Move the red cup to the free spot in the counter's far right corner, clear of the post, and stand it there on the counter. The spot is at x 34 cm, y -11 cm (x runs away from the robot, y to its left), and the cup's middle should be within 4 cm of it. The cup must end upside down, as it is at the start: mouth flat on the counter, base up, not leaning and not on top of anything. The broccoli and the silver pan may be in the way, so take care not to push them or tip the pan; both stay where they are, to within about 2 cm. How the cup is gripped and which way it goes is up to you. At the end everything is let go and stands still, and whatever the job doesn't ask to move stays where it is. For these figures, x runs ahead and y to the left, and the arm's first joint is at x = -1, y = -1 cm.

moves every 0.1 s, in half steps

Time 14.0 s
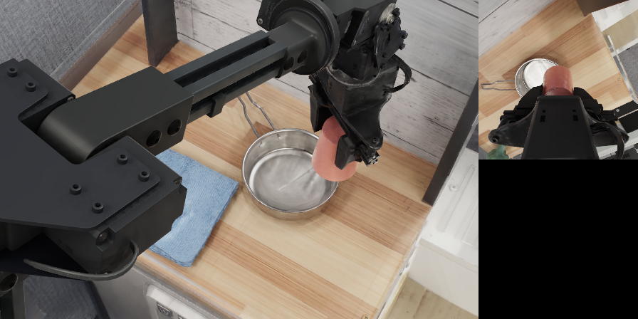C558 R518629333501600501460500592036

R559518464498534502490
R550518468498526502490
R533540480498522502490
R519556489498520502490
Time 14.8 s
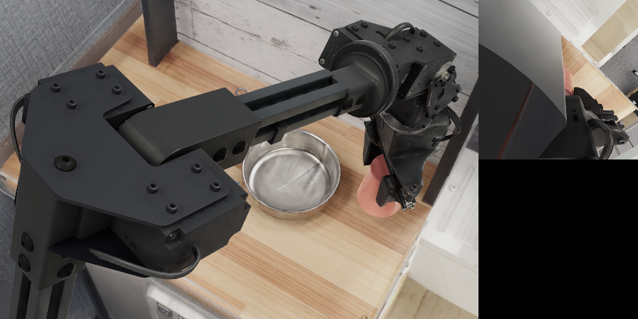C558 R528638328502600501481499598036

R498542494
R497538492
R498530494
R498526494
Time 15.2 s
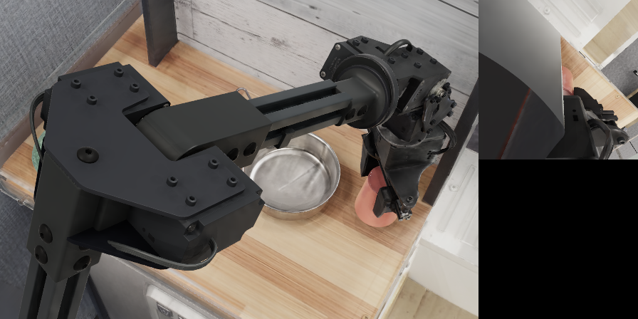C558 R528642328502600501481500598036

R498528494
R498530494
R496530494
R496524494
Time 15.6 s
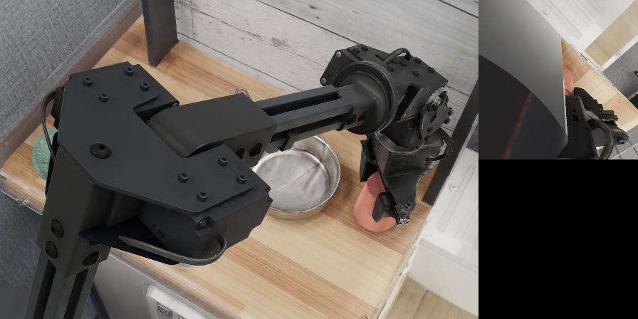C558 R529645328502600501481500598036

R496520494
R498514494
R498514494
R496514494
R496514494
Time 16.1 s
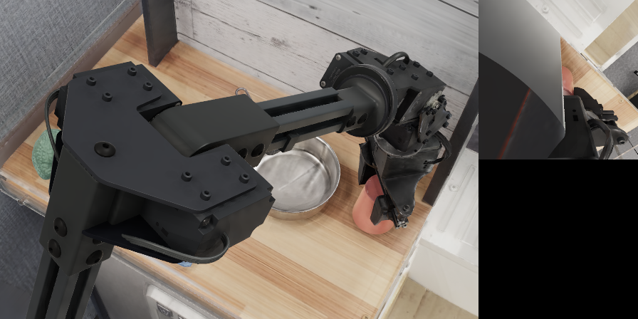C558 R528645328501600500481500598036

R498510496
R500506496
R500506498
R500504498
R500504496
R500504498
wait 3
R500502500500502500521
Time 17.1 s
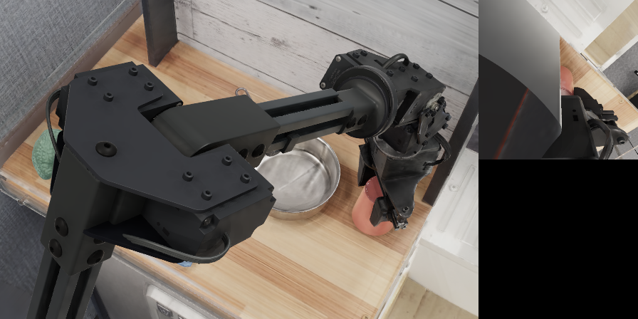C558 R528646328501600500482500598036

R500500500500500500521
R498502496498500500514
R500492506
R498492506
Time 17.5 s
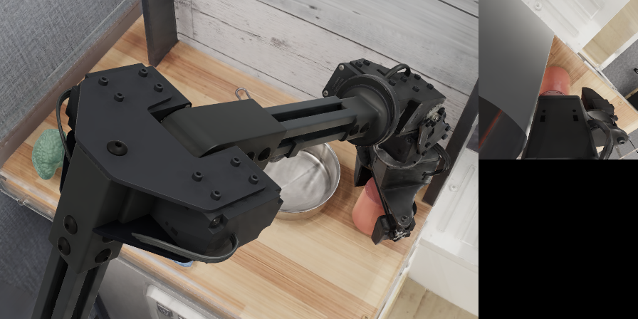C558 R528648327500600499482501598056

R500492504
R500494502
R500472502
R500448502
R502422502
R504404504
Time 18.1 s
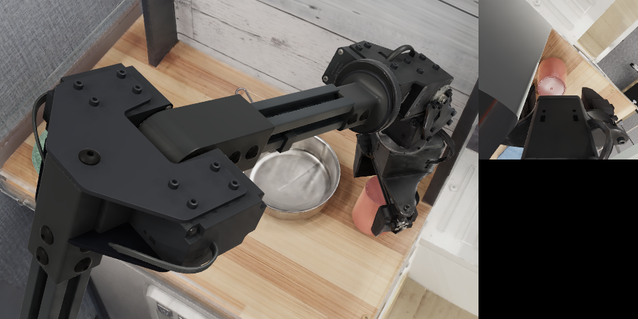C558 R527642326498600497483502598056

R506432506
R504470506
R502492502
R500494502
R500494502
R502492502
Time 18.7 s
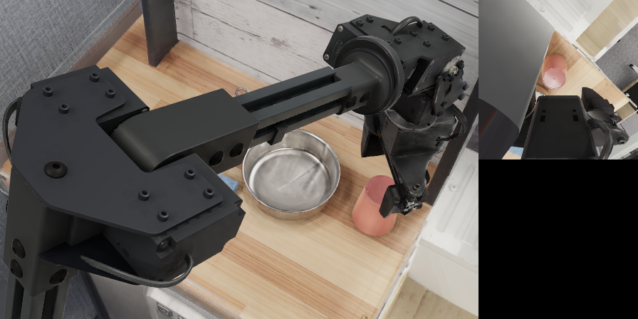C558 R528634327499600499483501599056

R502494502
R502496500
hold
hold
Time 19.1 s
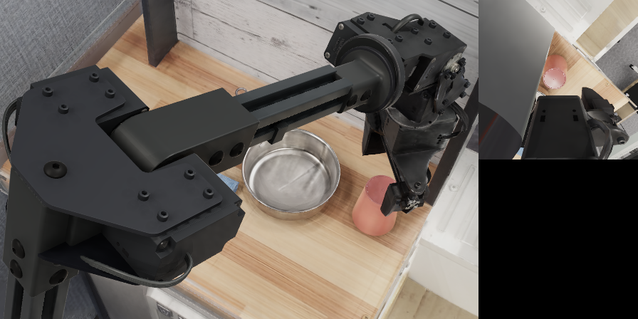C558 R528634327499600499483501599056

hold
hold
hold
hold
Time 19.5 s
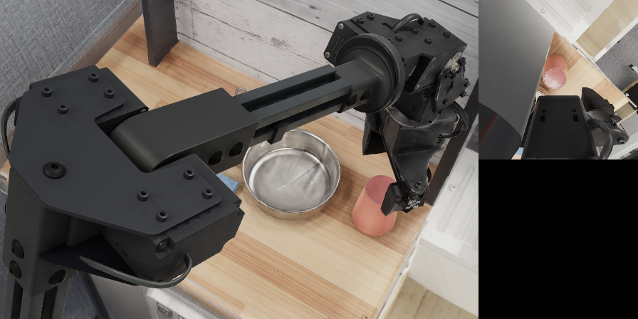C558 R528634327500600499483501599056

hold
hold
hold
hold
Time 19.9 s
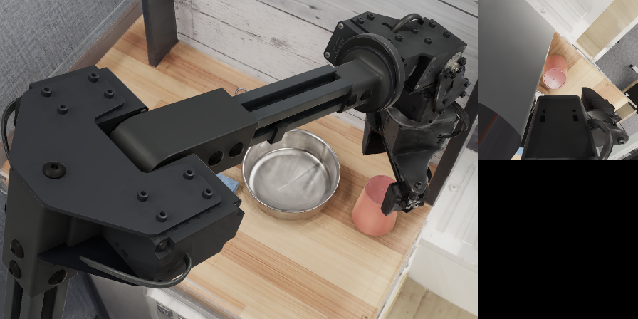C558 R528634327500600499483501599056

hold
hold
hold
hold
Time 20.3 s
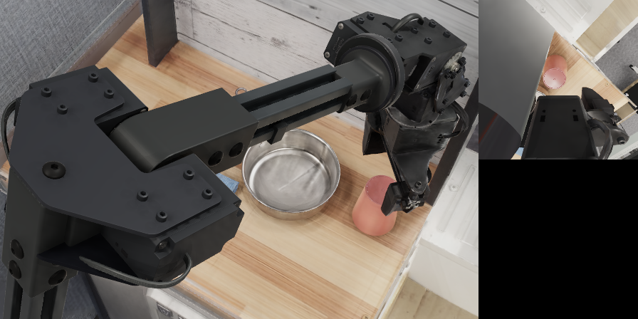C558 R528634327500600499483501599056

done
